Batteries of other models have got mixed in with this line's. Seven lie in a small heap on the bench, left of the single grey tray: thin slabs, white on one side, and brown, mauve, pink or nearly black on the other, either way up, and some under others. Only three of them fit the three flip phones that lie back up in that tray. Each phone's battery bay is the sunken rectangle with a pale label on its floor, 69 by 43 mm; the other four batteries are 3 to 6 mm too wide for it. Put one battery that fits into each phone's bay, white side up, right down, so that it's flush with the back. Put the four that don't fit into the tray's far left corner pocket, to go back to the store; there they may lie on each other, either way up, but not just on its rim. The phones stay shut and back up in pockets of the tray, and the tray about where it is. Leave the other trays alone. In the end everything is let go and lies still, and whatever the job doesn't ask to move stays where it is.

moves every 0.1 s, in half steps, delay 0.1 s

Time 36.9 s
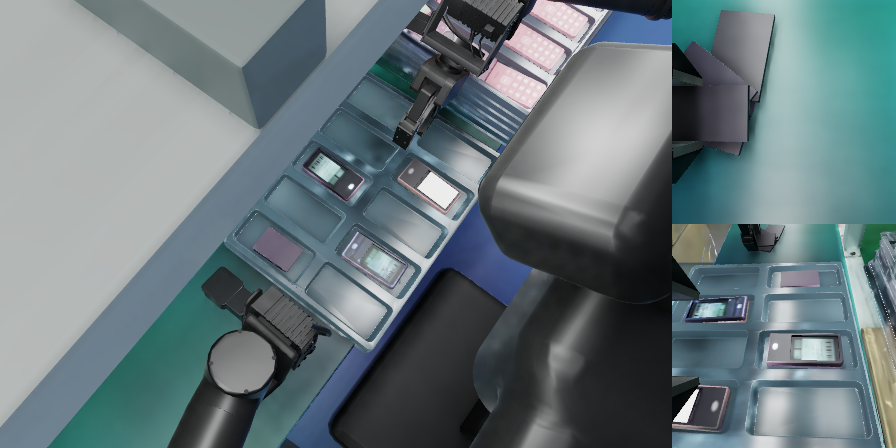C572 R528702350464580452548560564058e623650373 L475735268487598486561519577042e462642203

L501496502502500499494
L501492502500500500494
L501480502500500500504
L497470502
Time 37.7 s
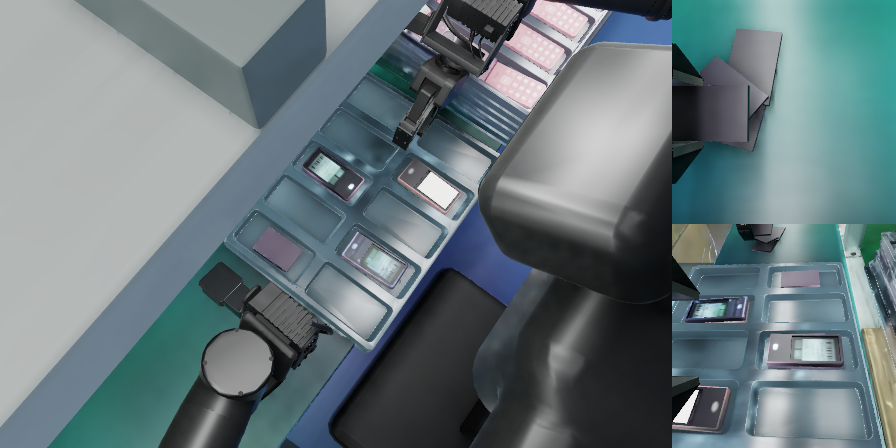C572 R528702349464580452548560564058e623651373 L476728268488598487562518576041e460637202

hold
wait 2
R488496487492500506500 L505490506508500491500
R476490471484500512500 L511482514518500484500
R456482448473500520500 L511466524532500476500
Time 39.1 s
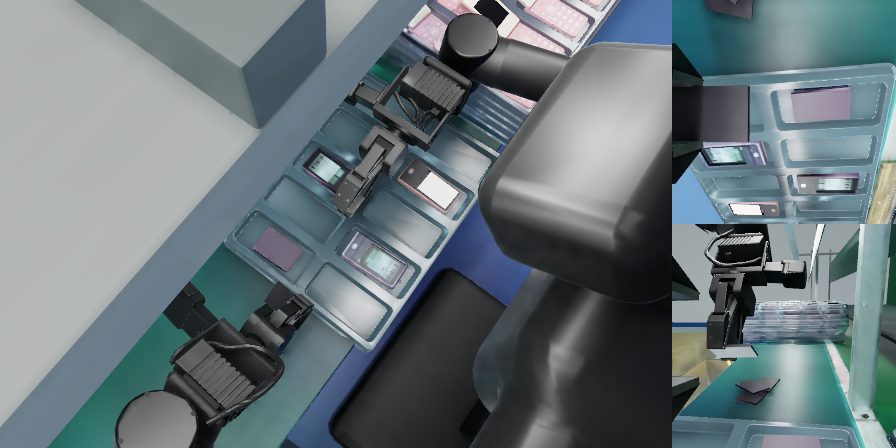C572 R500696315441516421509599513058e606675350 L487709284541576550549435558041e465626185

R462494456476500515500 L519470528544500462500e507526500
R480498480489500508500e492498506 L523472530543500463500e506538508
R492498493e506492521 L525474531543500461500
R502502503 L527474530543500461500
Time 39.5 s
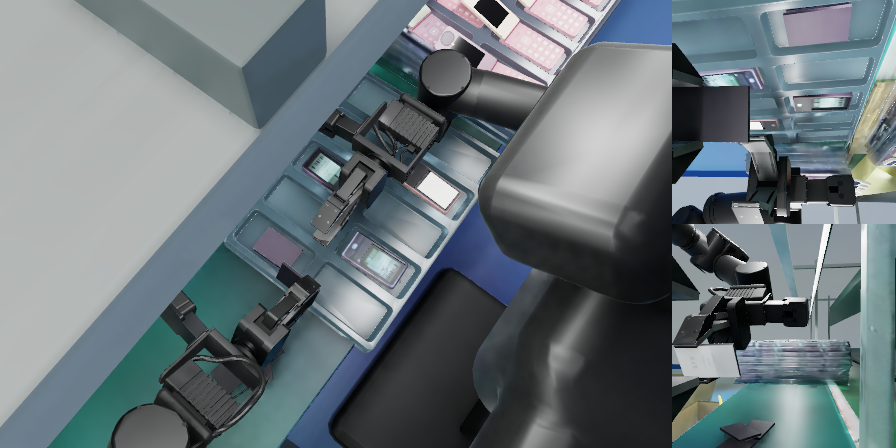C572 R494695307440499420500600499058e599679344 L491701291558542570527409532041e466630186

L524476532543500463500
L522482526533502471500
L519488518525502476500
Re507494512 L510496510513500488500
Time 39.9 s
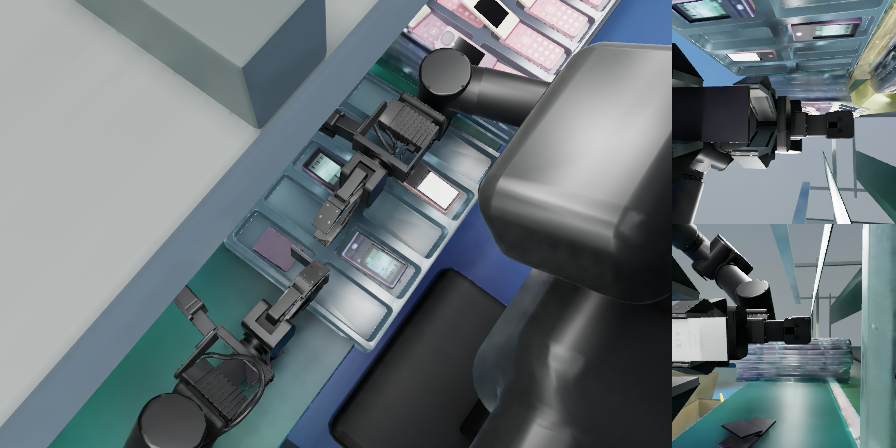C572 R494695308440500420500600500058e600678346 L495695296564506577504400505041e466638191

Re507494512 L505504504
hold
hold
hold
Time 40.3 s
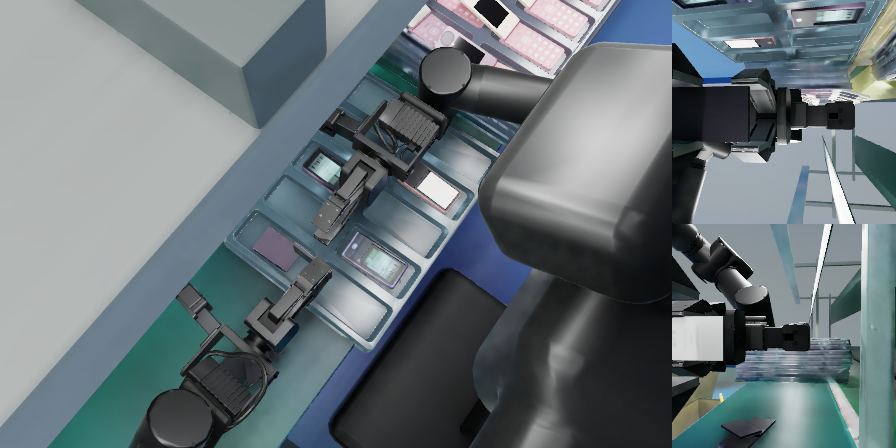C572 R494695308440500420500600500058e600677347 L496695297564501577501400501041e466640193

R493500488500502500500
R486500478
R483500468498504501500
R481500464
R486502468
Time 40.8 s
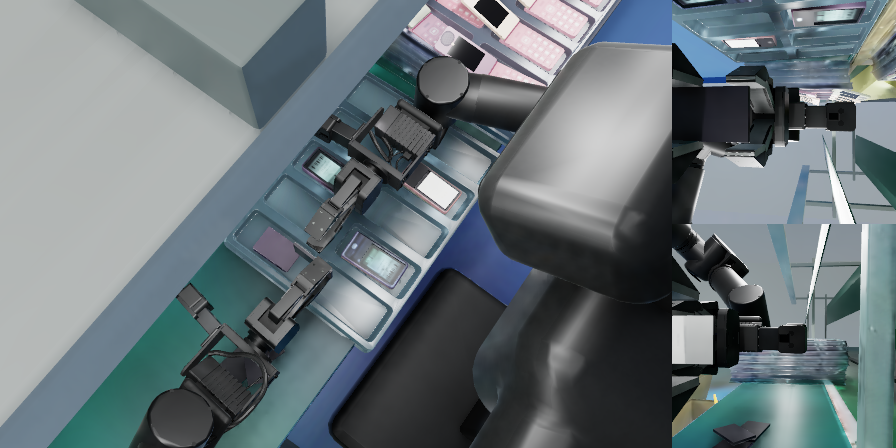C572 R491695304438500421499600500058e599678345 L496695297564501577501400501041e466640193

R486500475
R490500487
R494500492
R496502498499500498490
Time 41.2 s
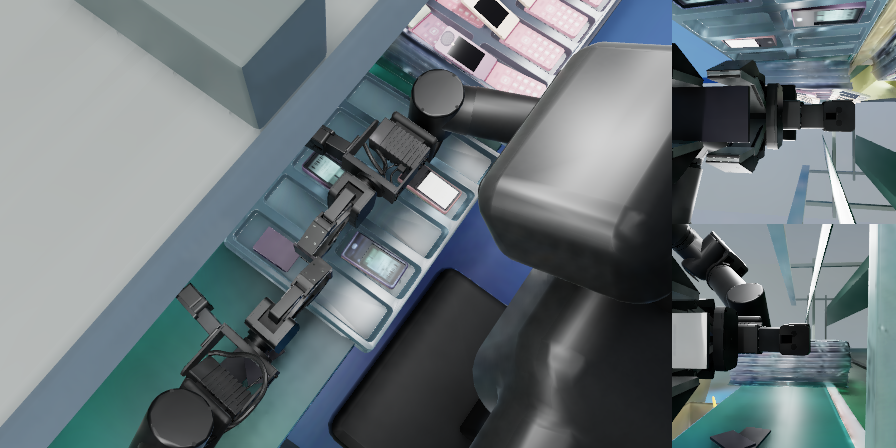C572 R489695300438499421499600500058e598680342 L496695297564501577501400501041e466640193

R496502498499500498490
R499502498500500500480
R499500498500500500486e504496512
R499500498500500500491e505494514
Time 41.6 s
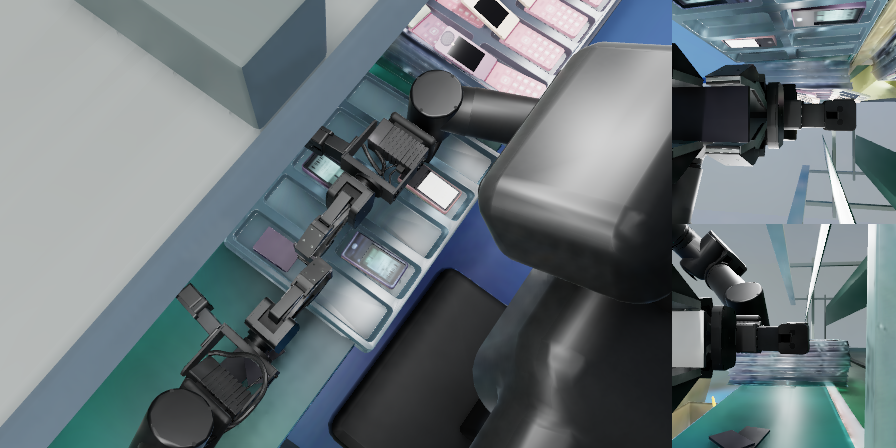C572 R488695300438499421500600500043e598680342 L496695297564501577501400501041e466640193

R502498499500500500495
R502498499500500500495
R502498499500500500495
R500500500500500500505
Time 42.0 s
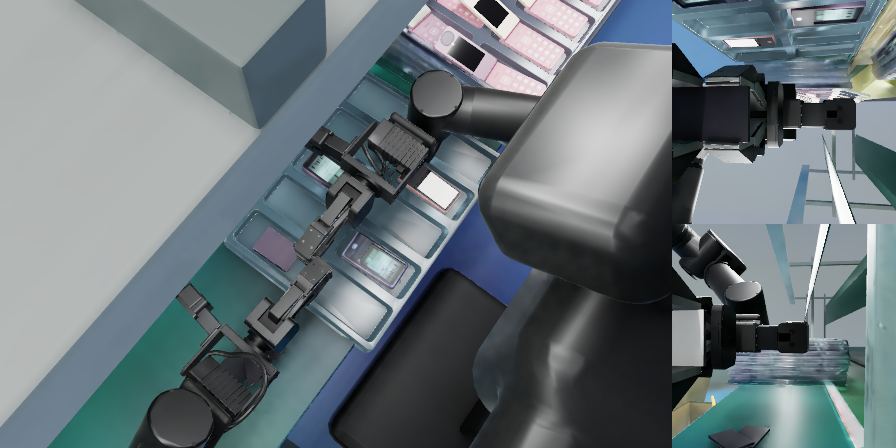C572 R488695300438500421500600500041e598679343 L496695297564501577501400501041e466640193

hold
hold
hold
hold
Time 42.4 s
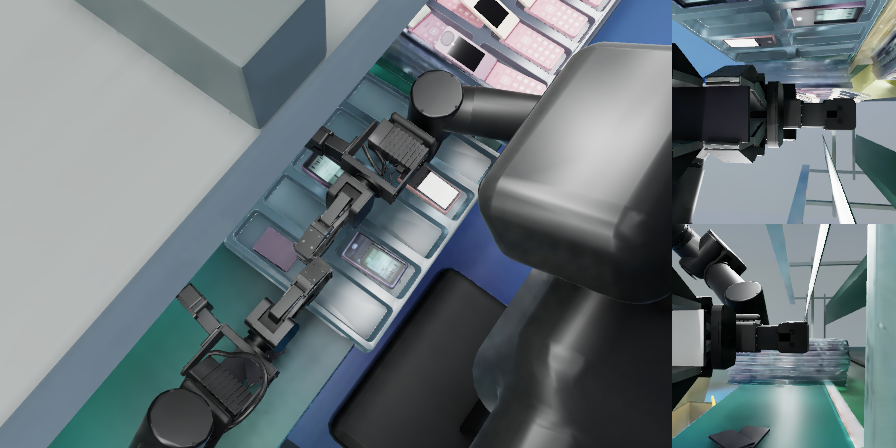C572 R488695300438500421500600500041e598679344 L496695297564501577500400501041e466640193

L500500500500500500518
L500500500500500500518
L500498500500500500513
hold
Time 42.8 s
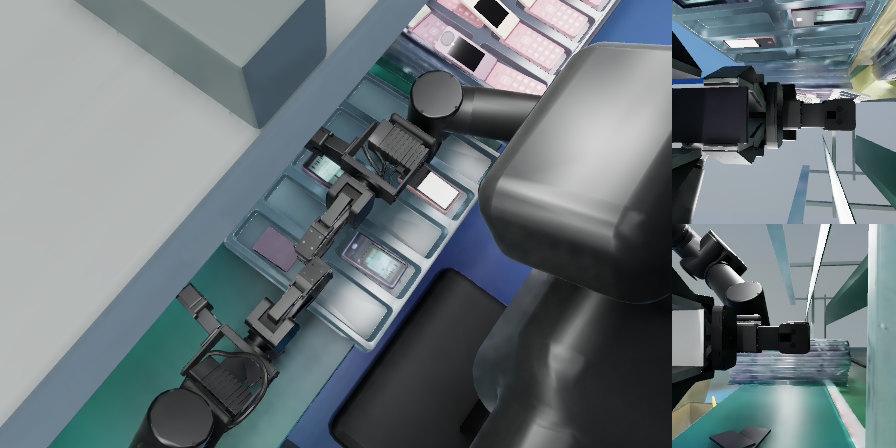C572 R488695299438500421500600500041e598679344 L496695297564501577501400501056e466640193

hold
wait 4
L491500492
L484500482
R502508513510502493500 L471502467
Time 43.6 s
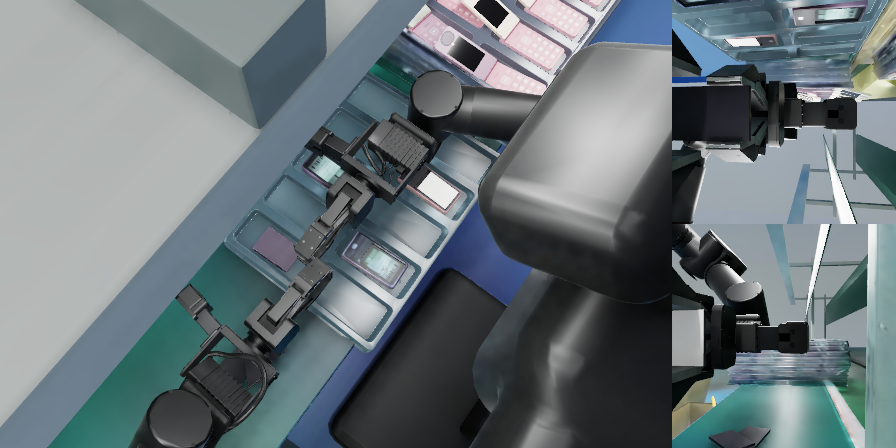C572 R488695300438500421500600500041e598679344 L496695296564501577500400501057e466640192

R505514526520502487500 L463504457
R510522547534504479500 L462514456489506518500
R514530562544506472500 L467522459479512536500
R514530569549506471500 L468522467476516545500
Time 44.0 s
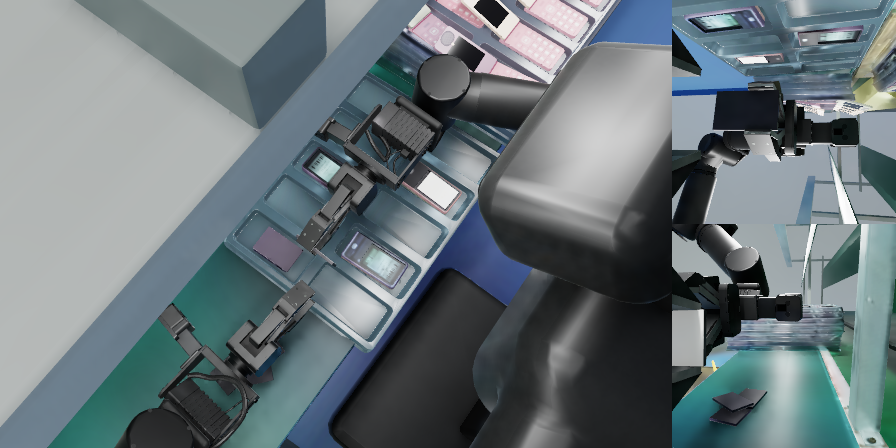C572 R490700306438522425513597518041e600677347 L490697288566511574508401507057e466635189

R516530568549504471500 L469524468474518549500
R515530566549504471500 L469524468474518552500
R513534565550504470500 L466524468474518552500
R513538565550504470500 L469528468475518551500
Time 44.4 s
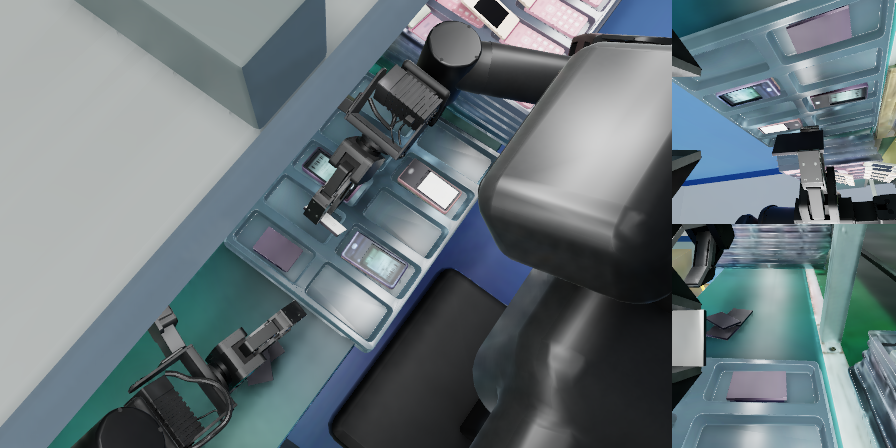C572 R493708321445560442535580550041e602673355 L484704280565548559544413523057e465629186

R513538565549504471500 L469528468475520551500e500494497
R515540564547504470500 L472532466473520550500e498500501
R515542564547504470500 L475536469474518549500
R512544563547504470500 L481540467473520547500
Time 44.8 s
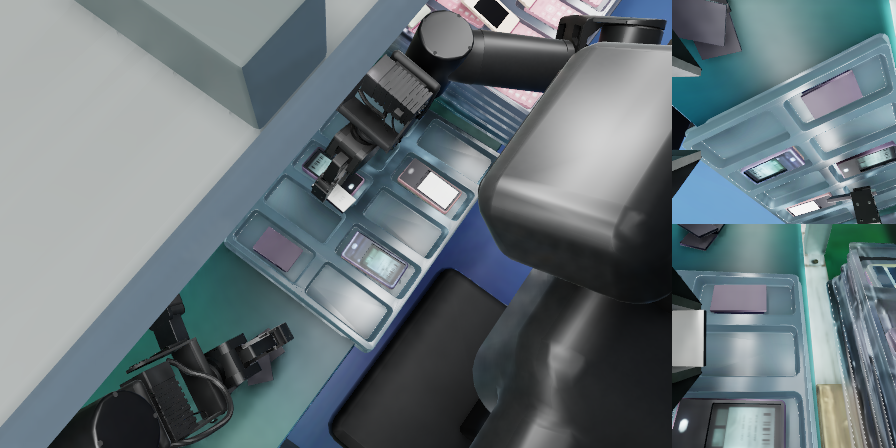C572 R496717335460587471552547571041e598671360 L477711273547580538575441530057e464626186

R511546562547504470500 L477540470473520547500
R506534545538502477500 L480542470473520547500
R507524532527502482500 L480542470473520547500
R504514515513500490500e486486518 L489534476479516536500
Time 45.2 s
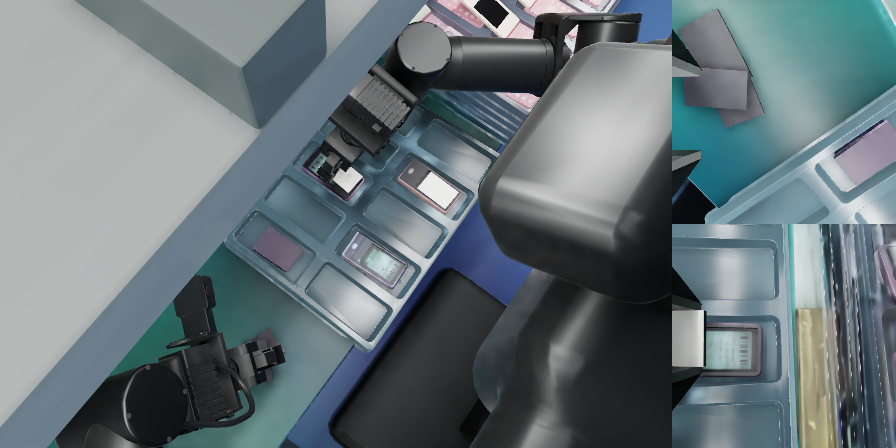C572 R499725347478597501560513579041e591670361 L471720265517597515594479527057e463628190

R498506501e495482524 L494526482484514525500
L498514491491508512500
L506506498
hold
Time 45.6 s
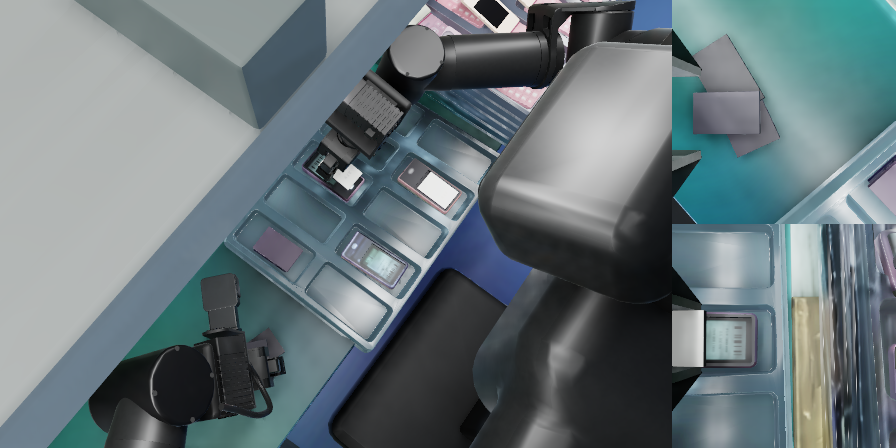C572 R499726349480598504560509579041e589668364 L469724262503600505598496521057e461631194

hold
R494504505
R483506510501500502500
R474504515501498504500
R471504511501498504500e478486514
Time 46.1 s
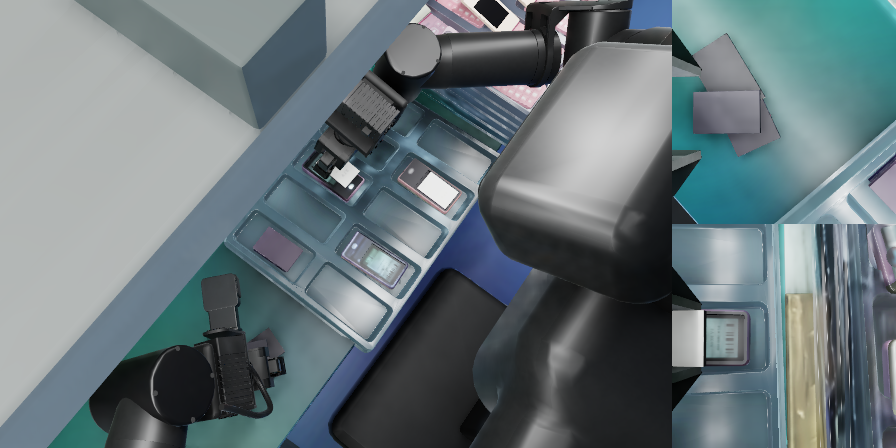C572 R497727350480598504560509579041e588667364 L469724262503600505598496520057e461631194

R477506512e481484514
R482508513504498502500
R488508511
R492508503
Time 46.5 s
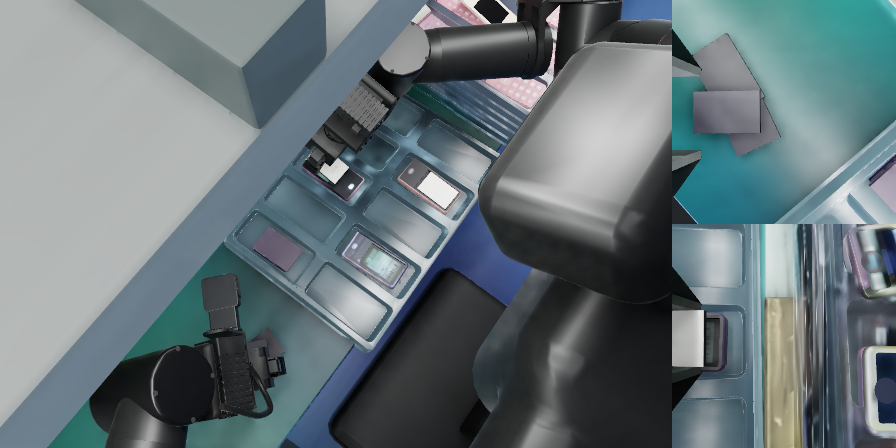C572 R493728353478597505559509580041e585665366 L469724262503600505598496520057e461631194

R496508498
R498510497
R498510497
R499508496e498494507
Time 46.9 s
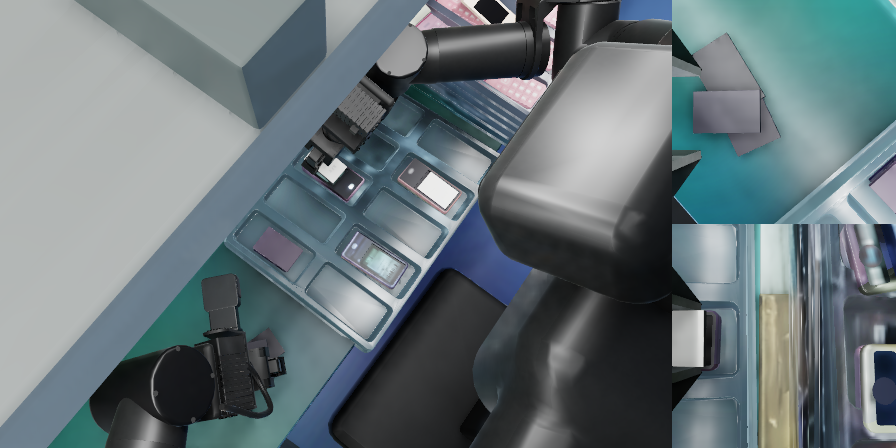C572 R492730353477597506559509580041e584665366 L469724262503600505598496520057e461631194

R499506496e499492508
R501504502
hold
R501504502
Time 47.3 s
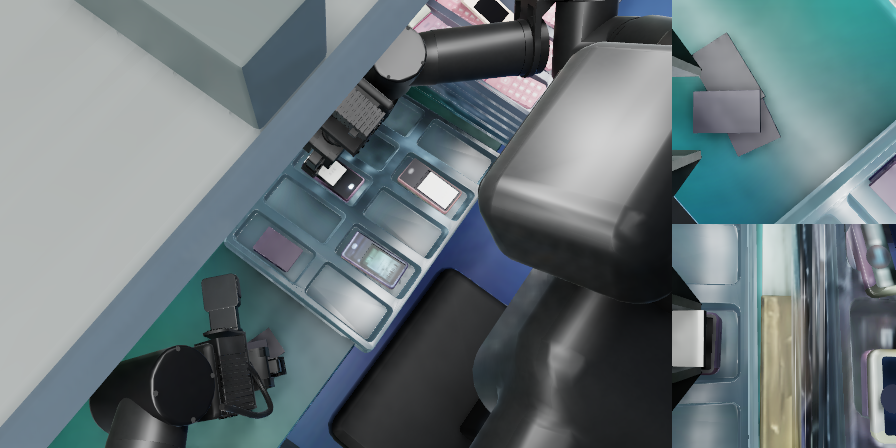C572 R492731353477597505559509580041e584664367 L469724262503600505598496520057e461631194

hold
hold
R503502500
R503502500502500499500
R503504500503500498500
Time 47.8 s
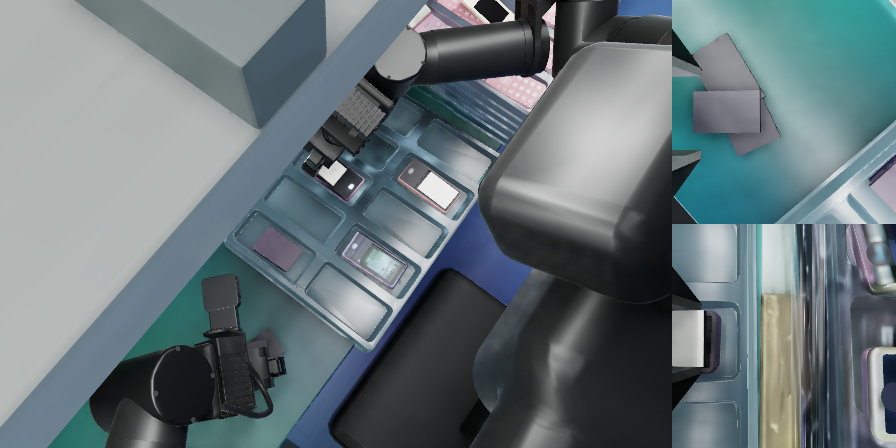C572 R492731353477597506559509580041e584664367 L469724262503600505598496520057e461631194

R502502499505502496500
R499502498505502496500
R499502496505500496500e489492506
Re492490509
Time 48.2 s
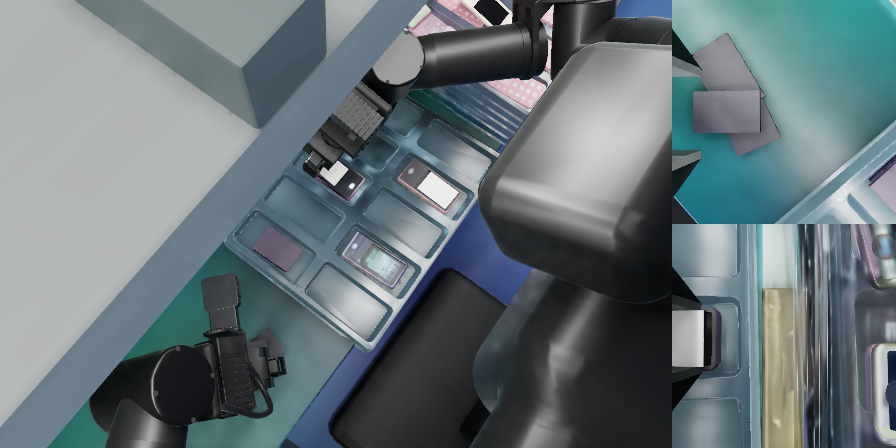C572 R493732353480598509560505580041e583664366 L469724262503600505598496520057e461631194

R500498500505500496500
R503498500
R500498497
R500498497
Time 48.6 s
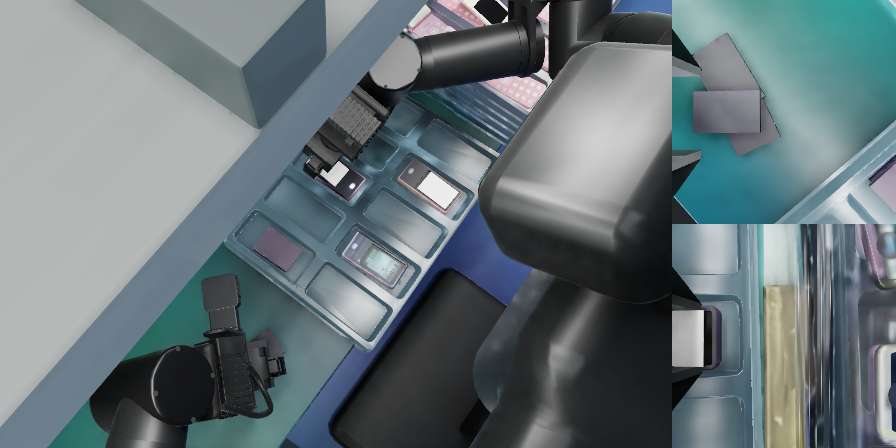C572 R493732353482598511561502580041e582664367 L469724262503600505598496520057e461631194

hold
R500500497500500500514e502492509
R502500499500500500510e502492509
R500498500500498500507
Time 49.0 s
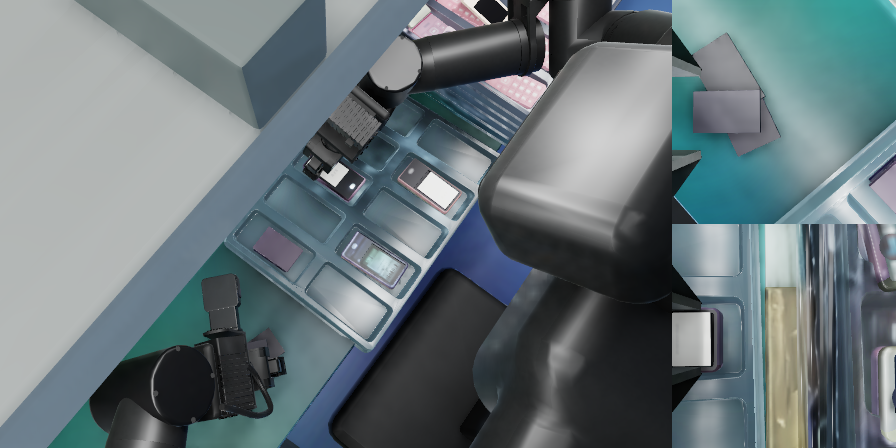C572 R493732353482598511561502579047e582663367 L469724262503600505598496520057e461631194

hold
hold
hold
hold
hold
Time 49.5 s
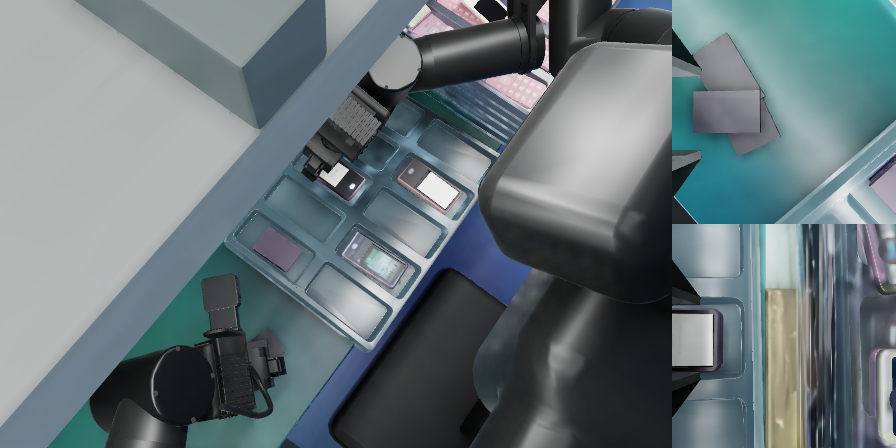C572 R493732352482598511560503580051e582663368 L469724262503600505598496520057e461631194

R501490502
R501480502
R498484501
R498492501
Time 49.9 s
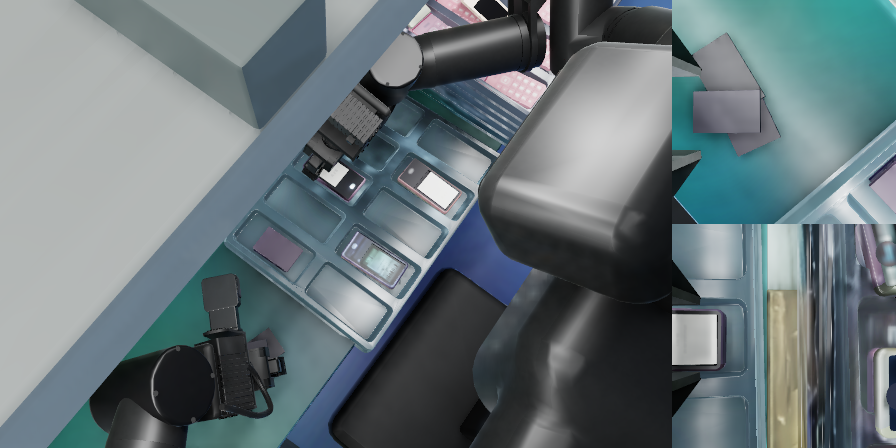C572 R493730352482598510560503580051e582662368 L469724262503600505598496520057e461631194

hold
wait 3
R500484500 L500510500
R500470500 L500520500499500498500
R513452500494500505500 L503528500498498497500
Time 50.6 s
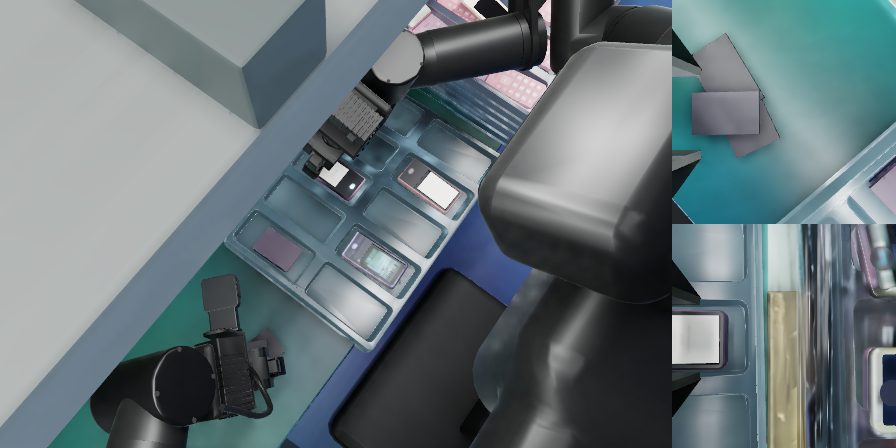C572 R494728352482598510560503580051e583661370 L469726262503600505598496521057e461632194

R530440500485498506500 L501532502496498498500
R563438501471498511506e583456548 L503534500
R583436498461496514506e610442550 L503532500498500497500
R599442506460496513506 L504528499
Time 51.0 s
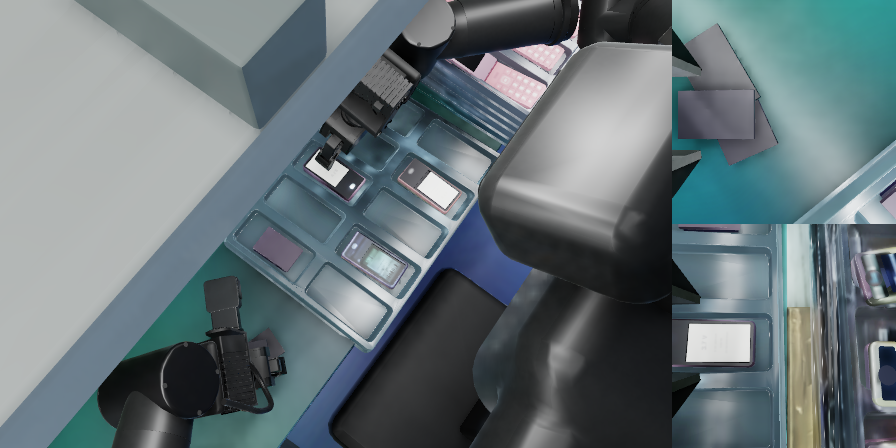C572 R501715350475597493558520579054e594655375 L469732262504600504598495521057e461634196

R600446500456494515500 L503524500
R596460501460496513500 L503516500
R591470502463496510500 L503508500
R570480500472496506500 L501504502499500498490
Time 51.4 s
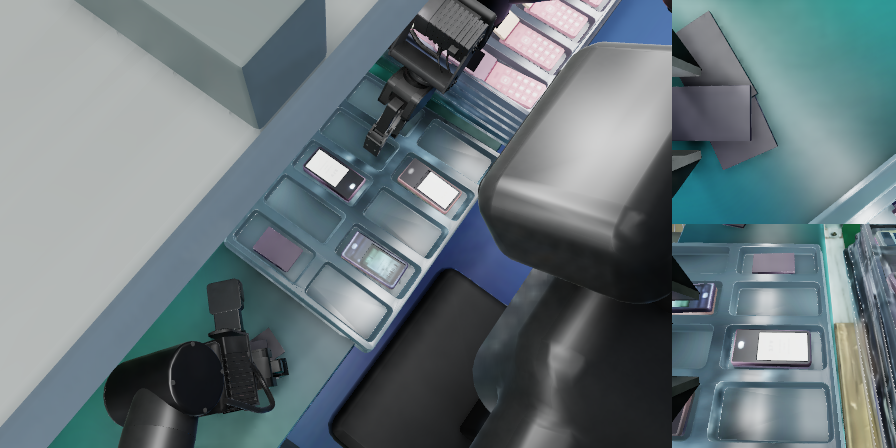C572 R519704349465586463551551570058e616642381 L470736262505600503597494522057e462636198

R552488503481498504500 L501502502500500500490
R526494501490500503500 L500502500500500500481
R512504503 L500500500500500500486
L499500498500500500490
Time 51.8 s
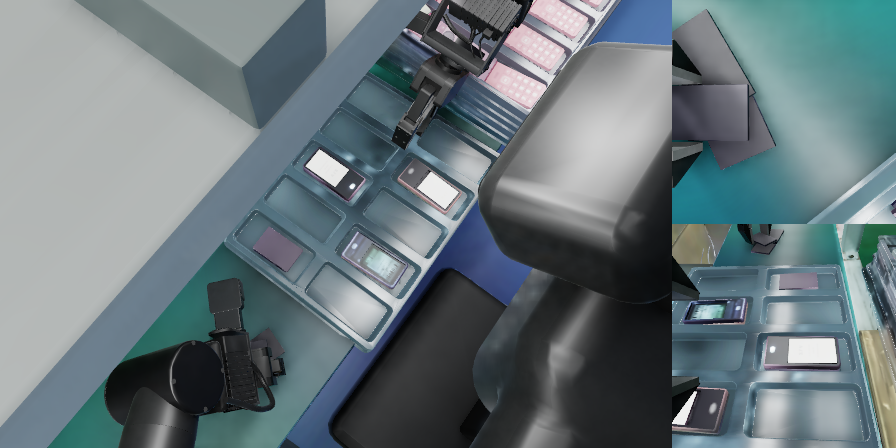C572 R528702350463580452548560564058e624634382 L469736262505600503597494522043e462636198

L503502500499500498494
L503498500499500498495
L503494500499500498495
L503482500500500500504
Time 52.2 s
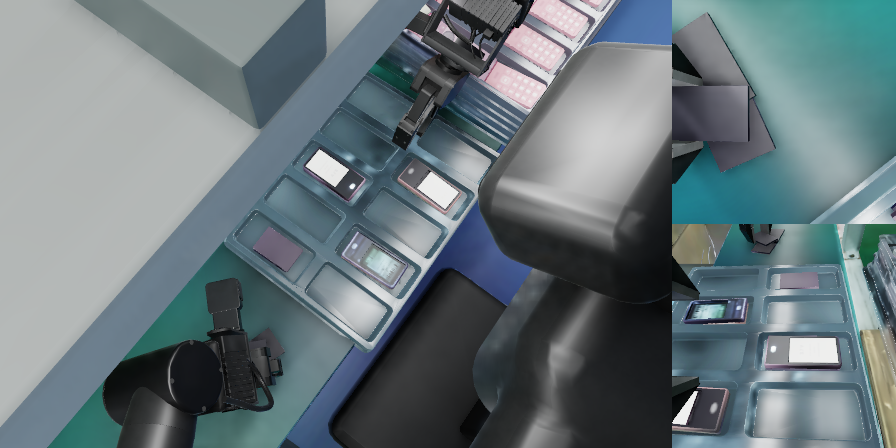C572 R528702349463580452548560564058e624634382 L469736262506600503597494522041e461636198

L498472501
L494460502
L494454502
L492470503
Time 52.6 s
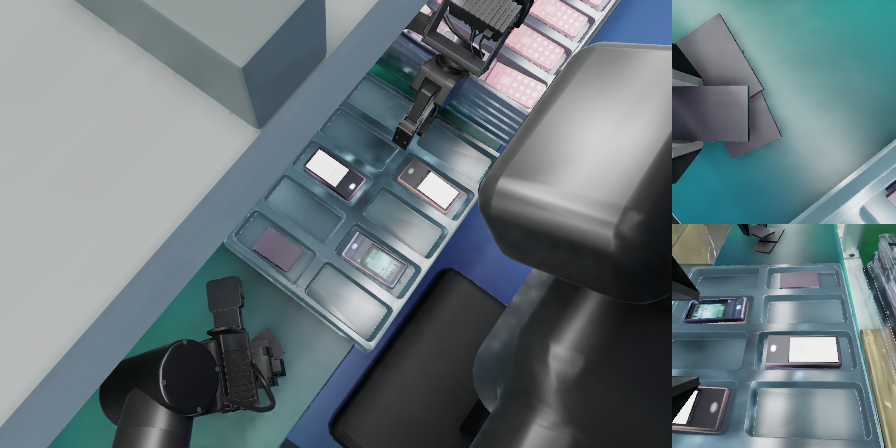C572 R528702350463580452548560564058e624634382 L471730262506600502597493522041e461634197

L491488502
L496498501
L496498501
L496498501
L496498501
L496498501
hold
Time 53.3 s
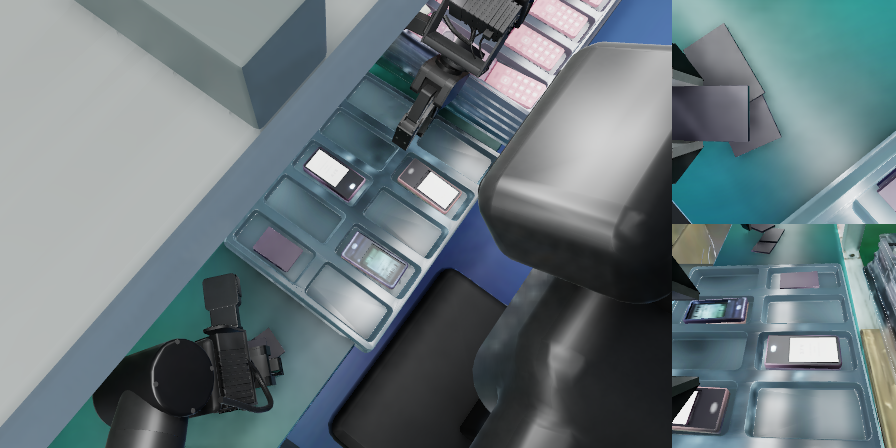C572 R528702349463580452548560564058e624635382 L470728262506600503597494522041e461633196

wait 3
R489494486494500505500 L507490510506496491500
R477490472486500511500 L513482518511492482500
R456484448474500519500 L518468531520486470500
R443480430465500526500 L526460538526482461500
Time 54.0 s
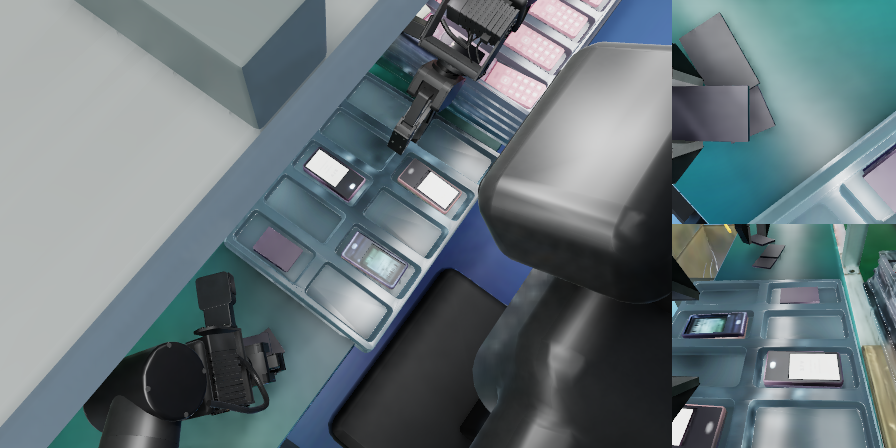C572 R524701345459574446544567559058e622637381 L473725265516598509595483525041e461632194

R432480416458500531500 L525456541529480459500
R429482411455500533500 L527458540528480457500
R426486408452500533500 L529460539527480455500
R426490408454500532500 L530460540528480454500
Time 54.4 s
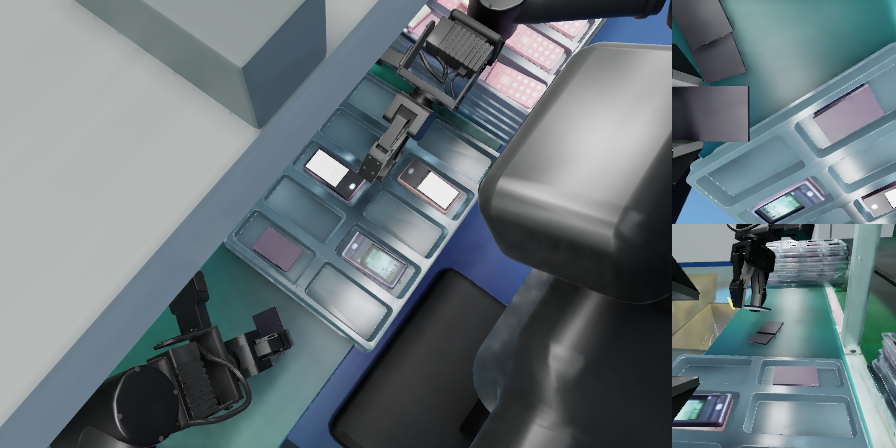C572 R511696329446544428526590535058e616651375 L479715274542585532581449529041e463629190

R430496413457500529500 L529462539528478454500
R436498418459500528500e441582427 L530464537527478455500
R452500439468500521500e452562439 L533468538527480455500
R462498456476500515500 L533470538528480454500e516534495
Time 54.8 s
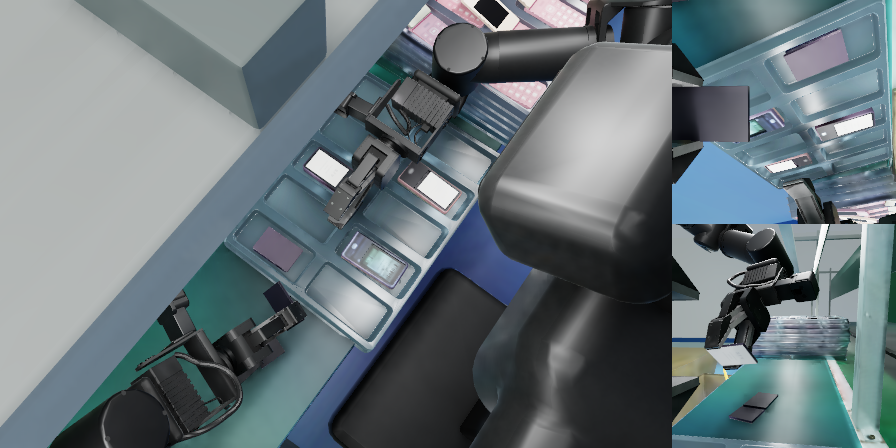C572 R498696312440509420505600508058e606666364 L485706283560558555555420525041e465630187

R478498481489500508500 L534474539528480454500e517542500
R492498493 L537476540527480453500
L539476539527482453500
L536476538525482454500
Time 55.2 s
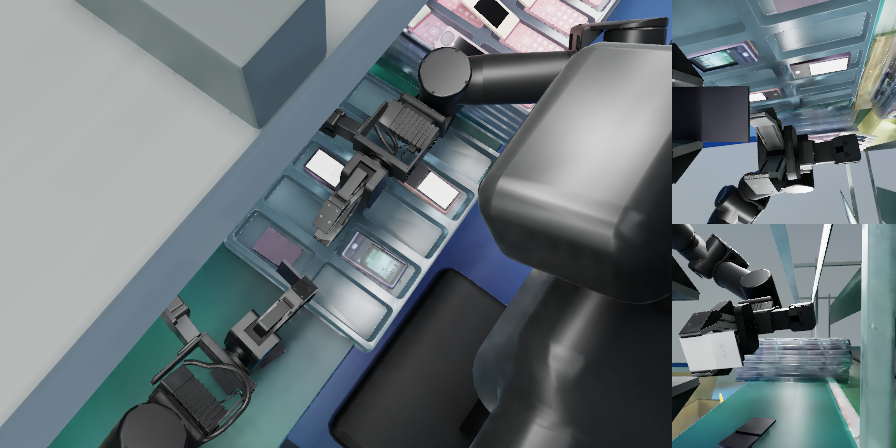C572 R494695308440500420500600500058e602671359 L490699291564524573523403512041e468637187

L533484531520486463500
L528490521515490474500
L516494511508494484500
L510502503502498493500
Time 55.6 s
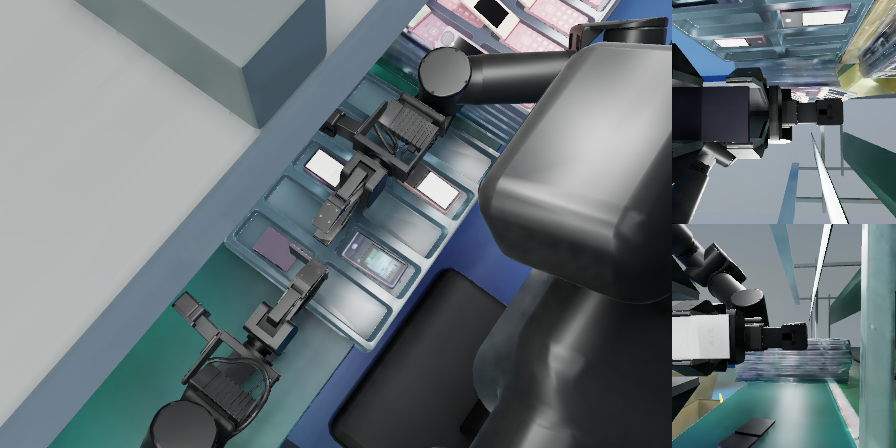C572 R494695308440500420500600500058e602671359 L495695297559499580500400499041e470643189

hold
L504500499
L503500500
hold
R492500489
R483500478
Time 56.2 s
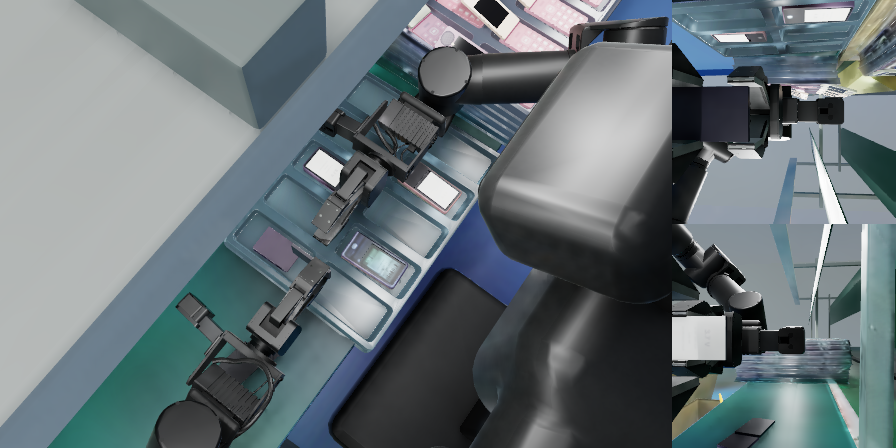C572 R494695308440500420500600500058e601671359 L495695297559498581499400498041e470644189

R478498467
R477498465
R480498470
R483498478
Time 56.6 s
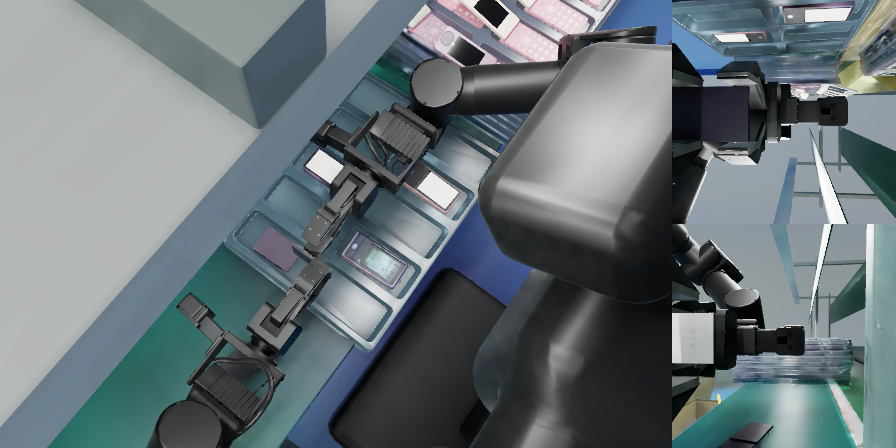C572 R490695302440500420500600500058e599673357 L496695297559498581498400498041e470644189

R489500486
R493500490
R495500494500502500490
R496500495500502500490
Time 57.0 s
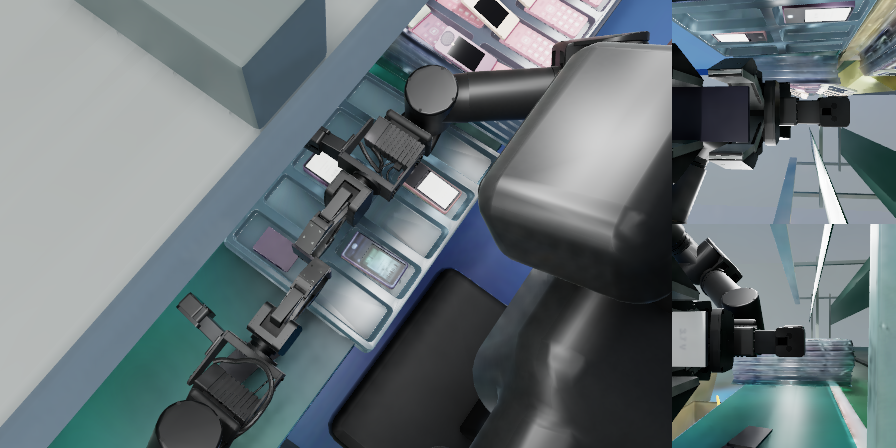C572 R488695300440500420500600500057e597674355 L496695297559498581498400498041e470644189

R499500496500500500480
R499500496500500500486
R500498497500500500491
R499498498500500500495
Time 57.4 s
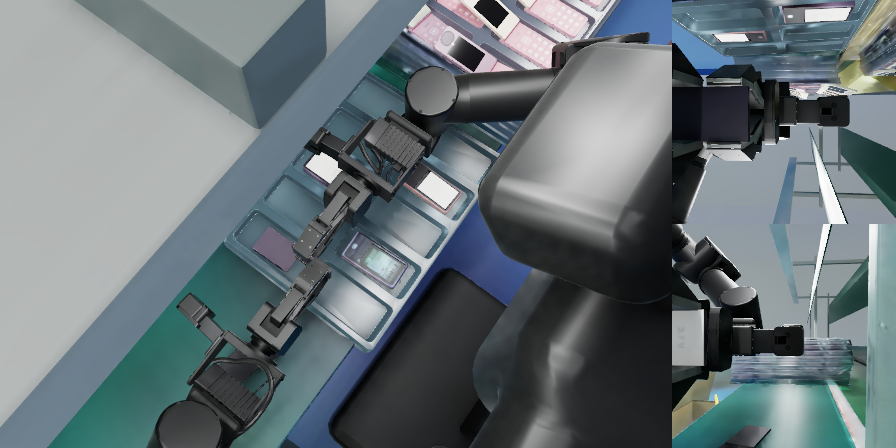C572 R488695300440500420500600500041e597674355 L496695297559498581498400498041e470644189

R500498497500500500495
R500498497498500501495
R500498497498500501505
hold
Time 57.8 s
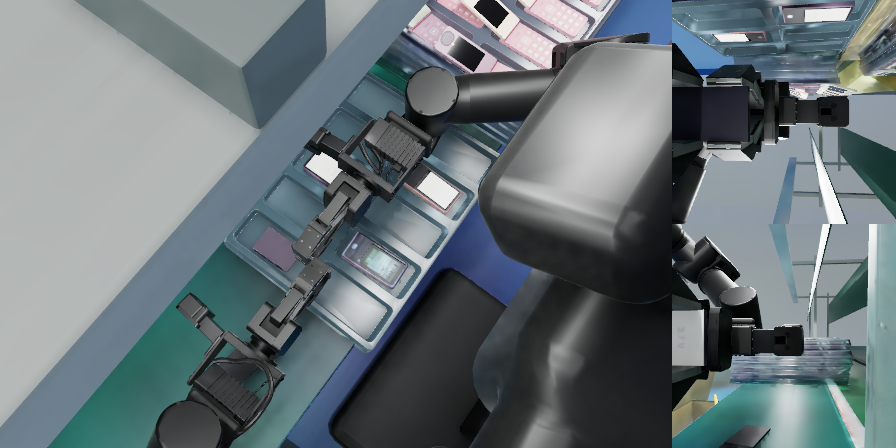C572 R488695300439500421500600500041e597674355 L495695297559498581498400498041e470644189

hold
hold
L502500499500500500518
L502500499500500500518
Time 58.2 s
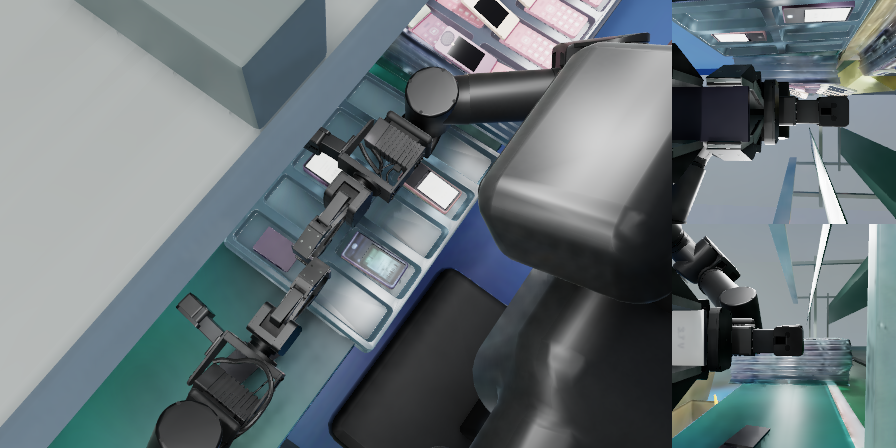C572 R488695300439500420500600500041e597674355 L496695297559498581498400498043e470644189

L500500500498500501513
hold
hold
hold
